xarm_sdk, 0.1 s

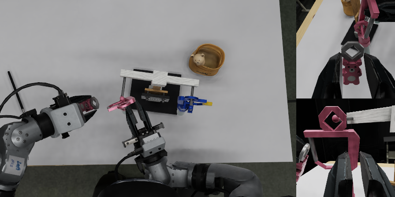R 252 34 189, 89 34 30, 39 -92 -11, 13. L 250 126 198, 45 -71 -54, -89 -34 -29, 28. Camera 109 0 1028, 18 0 -98, -1 -100 0
right.set_servo_cartesian([251.8, 33.5, 188.6, -20.3, -71.3, -137.9])
right.set_gripper_position(136)
left.set_servo_cartesian([250.0, 126.3, 197.6, -151.6, -52.1, -92.3])
left.set_gripper_position(294)

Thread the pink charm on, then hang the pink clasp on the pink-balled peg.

right.set_servo_cartesian([251.4, 33.6, 188.3, -20.5, -71.3, -137.6])
right.set_gripper_position(0)
left.set_servo_cartesian([251.4, 126.9, 199.5, -151.0, -51.7, -92.7])
left.set_gripper_position(0)
